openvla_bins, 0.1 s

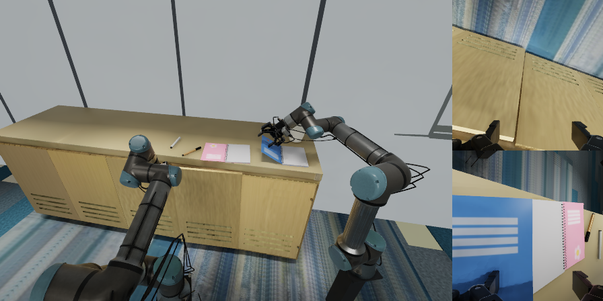R 216 -54 1299, -70 54 46, -69 -66 -28, 88. L -352 117 1122, -7 47 88, -99 10 -13, 88. Camera 719, 1 -85 -52

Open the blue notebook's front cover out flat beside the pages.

127 130 130 128 128 128 255 128 128 128 128 128 128 255
